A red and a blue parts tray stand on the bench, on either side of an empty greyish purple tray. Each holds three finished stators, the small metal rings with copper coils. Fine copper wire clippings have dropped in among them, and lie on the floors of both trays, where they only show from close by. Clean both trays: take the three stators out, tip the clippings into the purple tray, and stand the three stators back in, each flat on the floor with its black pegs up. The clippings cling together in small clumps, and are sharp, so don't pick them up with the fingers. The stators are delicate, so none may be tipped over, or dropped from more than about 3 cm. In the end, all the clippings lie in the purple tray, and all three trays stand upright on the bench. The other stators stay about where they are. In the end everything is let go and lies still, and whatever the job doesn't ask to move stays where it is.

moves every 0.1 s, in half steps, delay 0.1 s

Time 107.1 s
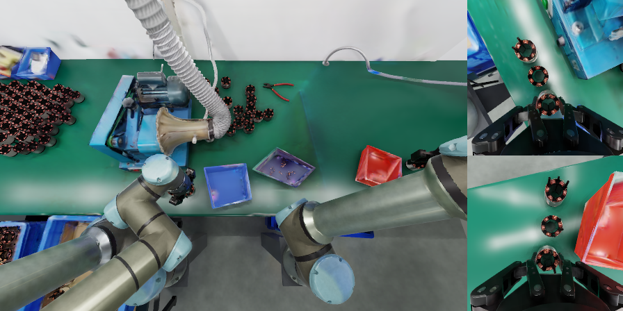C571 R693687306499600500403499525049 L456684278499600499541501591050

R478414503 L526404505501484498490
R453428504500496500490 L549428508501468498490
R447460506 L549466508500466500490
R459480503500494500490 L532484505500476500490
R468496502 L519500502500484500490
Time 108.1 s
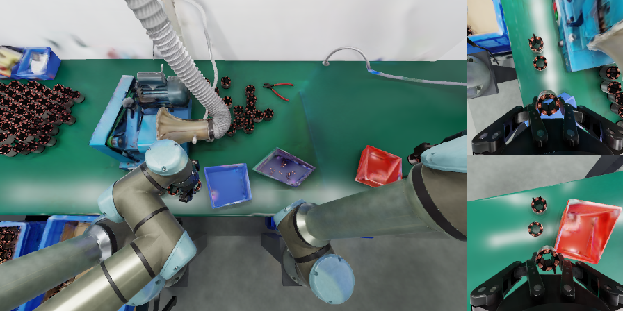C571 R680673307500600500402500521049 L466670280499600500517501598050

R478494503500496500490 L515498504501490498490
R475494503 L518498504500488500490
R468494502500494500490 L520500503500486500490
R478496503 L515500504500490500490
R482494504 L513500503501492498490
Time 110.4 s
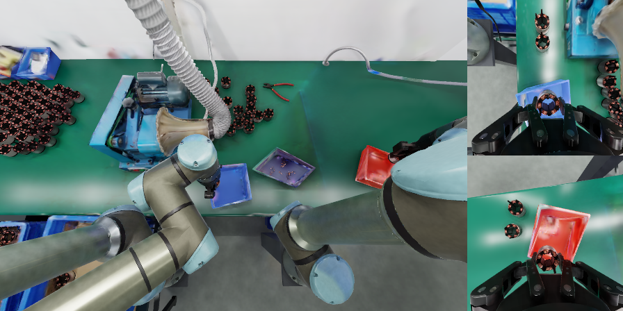C571 R660672309499600500401499517049 L483669283500600500499500600050

R486532502 L513530503
R489526501 L512524501
R490528500 L507526501
R492528501 L504528501
R492532501 L503534500
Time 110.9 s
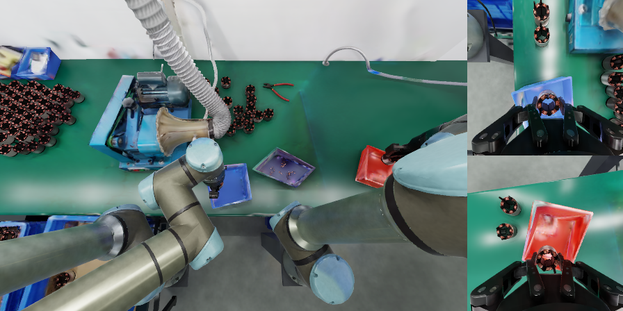C571 R658678309499600500401499517049 L485675283500600500499500600050

R493526502 L501528498
R496524499 L500526500
R497520500 L498524499
R497520500 L498524499
R499516502 L498522499
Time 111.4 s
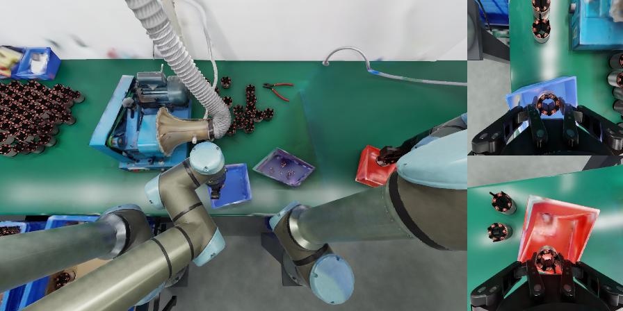C571 R657684309499600500401499517049 L486681283500600500499500600050

R499516502 L500520500
R500514500 L500518500
R498514499 L498516499
R498512499 L498516499
R500510500 L498514499
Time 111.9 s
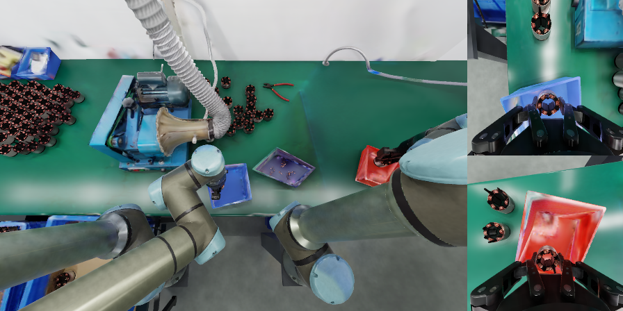C571 R657687309499600500401499517049 L486685283500600500499500600050

R500510500 L500512500
R500508500 L498510499
R497508500 L498510499
R499506502 L498510499
R500508500 L500510500
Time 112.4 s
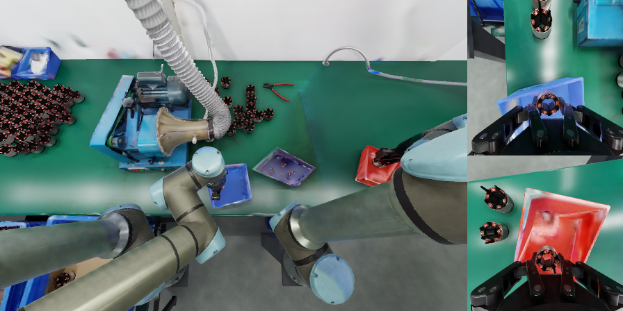C571 R657689309499600500401499517049 L486687283500600500499500600050

R500506500 L498508499
R500506500 L498506499
R498506499 L498506499
R500506500 L500506500
R500504500 L500508500
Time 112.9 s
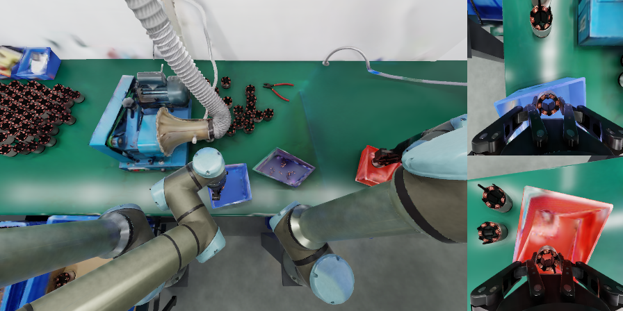C571 R657690309499600500401499517049 L486689283500600500499500600050

R500504500 L500506500
R500504500 L497506500
R500506500 L497506500
R500506500 L498508499
R500506500 L498508499
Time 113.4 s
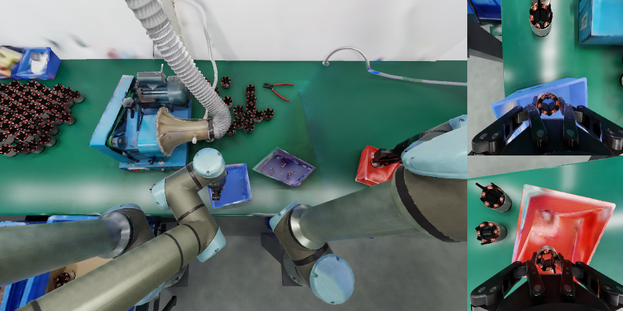C571 R657691309499600500401499517049 L486690283500600500499500600050

R500504500 L498506499
hold
hold
hold
hold
R500502500500500500514 L500500500499500502514
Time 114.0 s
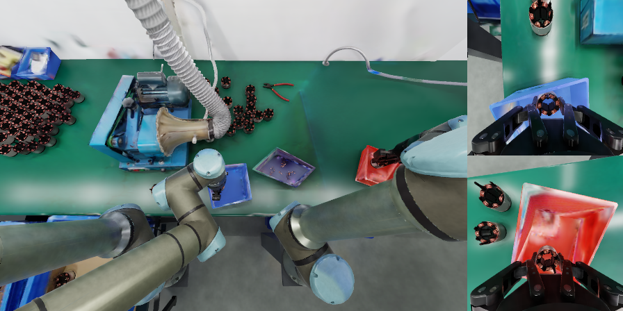C571 R657691309499600500401499517049 L486691283500600500499500600050

R500500500500500500509 L500500500499500502508
R500480500500500500509 L500478500500500500508
R498460499 L500456500
R502438501 L502426501
R502434501 L502414501
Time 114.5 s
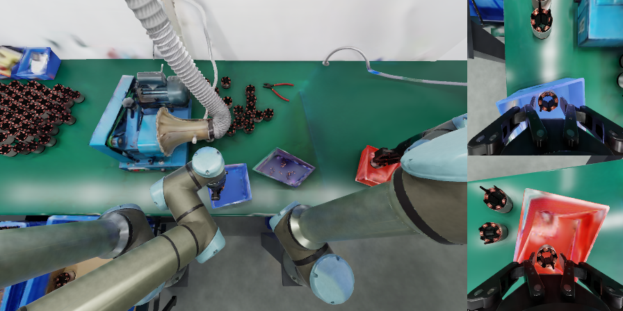C571 R656687309499600500401499517058 L485686283500600500499500600058

R521436489501484498500 L477418500500490500500
R540440475501468498500 L452432496500482500500
R541462474501470498500 L447464496500478500500
R524482486500482500500 L458484498500484500500
R511498493500492500500 L467500500499486502500
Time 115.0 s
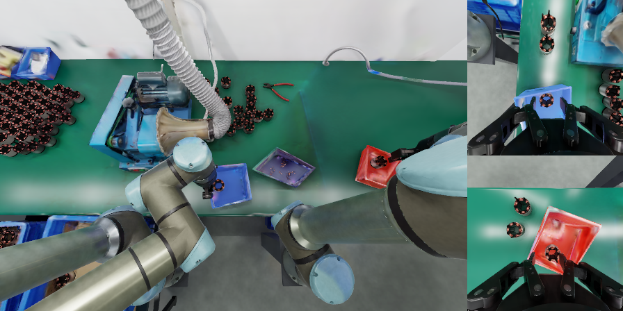C571 R662676305500600500400500502058 L479672282500600500489500599058

R509498495500492500500 L471500498499488502500
R511500493500494500500 L472500496500486500500
R513500493500492500500 L470500496500486500500
R513500493500492500500 L465500496500486500500
R511498493500492500500 L471500498500488500500
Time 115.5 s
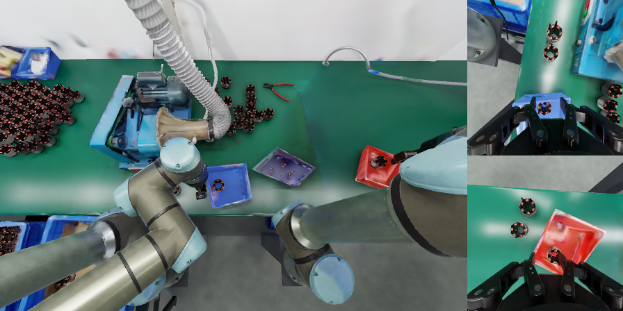C571 R664675304500600500400500495058 L472672282500600500479500598058

R511500493500492500500 L471500498500488500500
R512500492500492500500 L471500498500488500500
R513500493500492500500 L465500496499486502500
R512498494500494500500 L470500496499488502500
R512500494500492500500 L471500498499488502500
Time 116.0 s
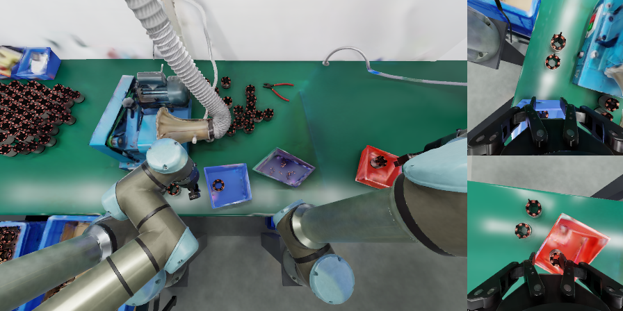C571 R667675302500600500401500488058 L464672282500600500468500595058

R511500493500492500500 L471500498500488500500
R512500492500490500500 L467502497500486500500
R511498493500494500500 L470500496500488500500
R511500493500492500500 L470500496500488500500
R512500494500492500500 L470500496500488500500
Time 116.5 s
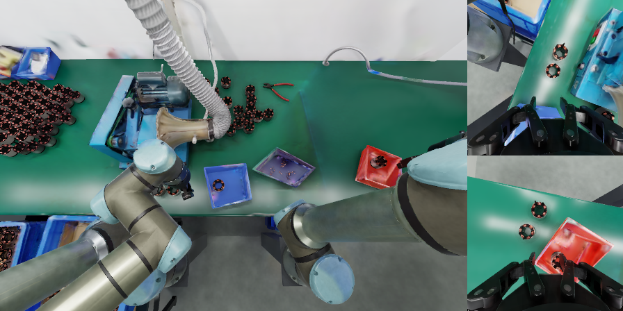C571 R669675301499600500402500483058 L458672281500600500461500592058

R513500493500490500500 L467502497500486500500
R512498494500494500500 L471500498499488502500
R511500493500494500500 L471500498500488500500
R511500493500494500500 L470500496500486500500
R512500492500492500500 L467500497500486500500
